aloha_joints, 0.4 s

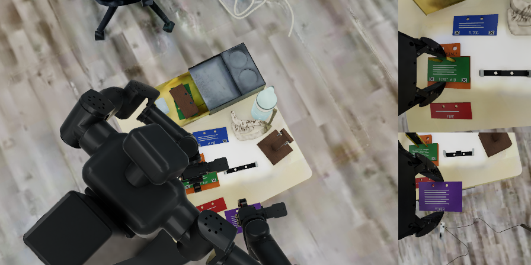R joints -56 -81 117 -130 -132 -12 -49, 165 -304 90, 0 0 -100, -54 -84 0, 92. L joints -35 14 -93 -88 109 36 72, 153 -50 13, 1 0 -100, -53 -85 0, 78. Camera 9 -213 1981, 14 14 -98, 69 -72 0
[-0.619, 0.237, -1.629, -1.529, 1.910, 0.629, 1.249, 0.74, -0.978, -1.411, 2.042, -2.262, -2.304, -0.210, -0.862, 0.87]

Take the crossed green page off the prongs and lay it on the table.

[-0.625, 0.247, -1.617, -1.559, 1.941, 0.637, 1.279, 0.62, -0.978, -1.411, 2.042, -2.262, -2.304, -0.210, -0.862, 0.76]
